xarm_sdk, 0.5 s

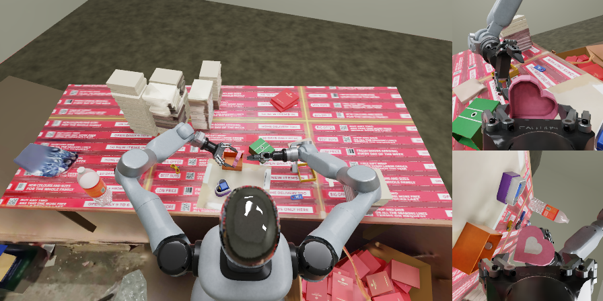R 515 -33 144, -6 100 -7, -44 4 89, 90. L 511 23 129, -23 -86 -45, -89 37 -27, 76. Camera -154 36 1192, 56 3 -83, 3 -100 -2
right.set_servo_cartesian([514.8, -32.7, 143.6, 94.7, 26.1, -174.2])
right.set_gripper_position(759)
left.set_servo_cartesian([510.8, 22.8, 129.4, -149.7, -58.3, -139.2])
left.set_gripper_position(642)

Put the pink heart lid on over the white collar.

right.set_servo_cartesian([521.4, -42.6, 147.0, 90.7, 21.2, -180.2])
right.set_gripper_position(768)
left.set_servo_cartesian([520.0, 4.2, 135.9, -144.0, -62.4, -143.9])
left.set_gripper_position(296)
